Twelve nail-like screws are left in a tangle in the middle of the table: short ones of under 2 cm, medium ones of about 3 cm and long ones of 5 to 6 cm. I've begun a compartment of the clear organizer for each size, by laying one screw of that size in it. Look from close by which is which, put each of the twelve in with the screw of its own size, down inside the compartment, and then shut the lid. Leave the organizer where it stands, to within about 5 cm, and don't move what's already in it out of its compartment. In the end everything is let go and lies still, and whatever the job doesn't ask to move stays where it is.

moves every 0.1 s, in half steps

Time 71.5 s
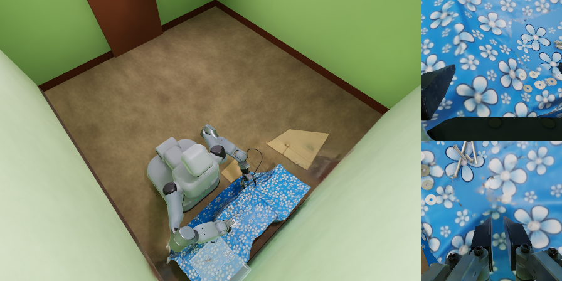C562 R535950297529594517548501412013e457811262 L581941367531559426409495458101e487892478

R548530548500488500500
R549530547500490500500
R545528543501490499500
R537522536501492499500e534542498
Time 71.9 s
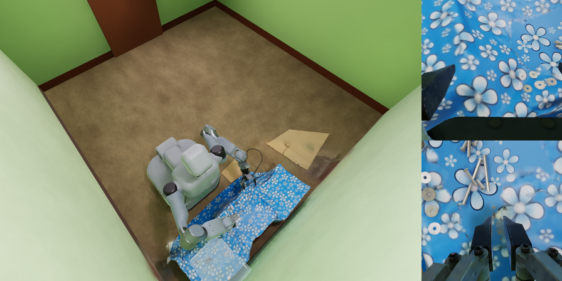C562 R544955306528594519554500416013e468816265 L581941367531559426409495458101e487892478

R530518529500494500500e522540493
R520510520
R517508517501496499500
R516510515
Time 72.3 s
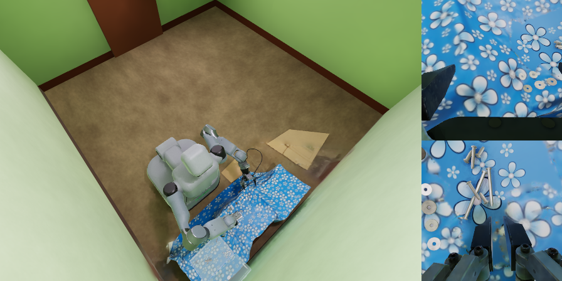C562 R548958310528594519556500417013e471821264 L581941367531559426409495458101e487892478

R515510519
R515508516500498500500
R512506513e505522494
R511506512e501524493
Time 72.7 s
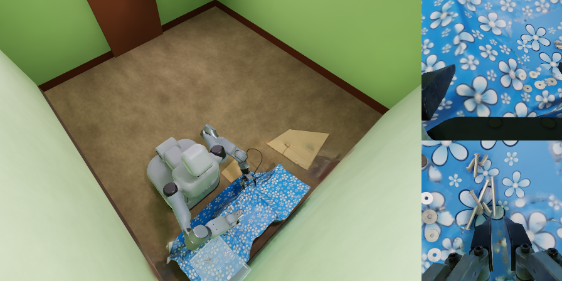C562 R550959312527594519557500418013e474824264 L581941367531559426409495458101e487892478

R511506512501498499500
R511506512
R509504511
R506502508
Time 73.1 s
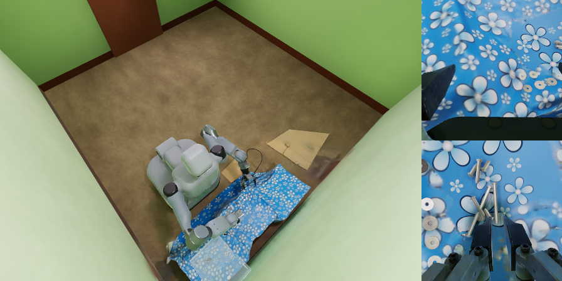C562 R551960313527594520558500419013e475826264 L581941367531559426409495458101e487892478

R503500503
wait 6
R513520509
R525540520
R516542515
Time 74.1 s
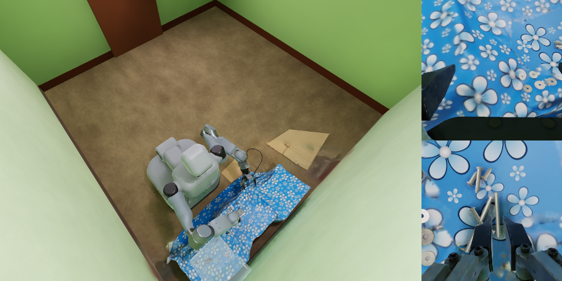C562 R554965316528594520558500419013e478830265 L581941367531559426409495458101e487892478

R506534503e504542493
R500524494e494534489
R499516499
R501508499500500500493
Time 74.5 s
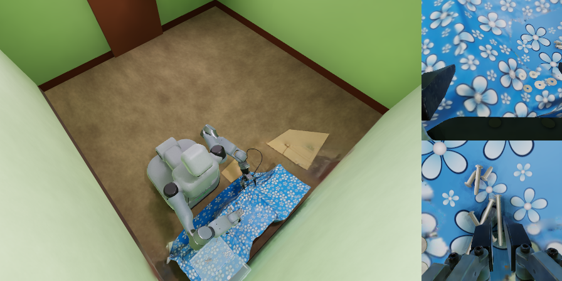C562 R555969316528594520558500419011e479836264 L581941367531559426409495458101e487892478

R500504497500500500493
R499504499
R497502497
R497502497
R497502497
R497490497
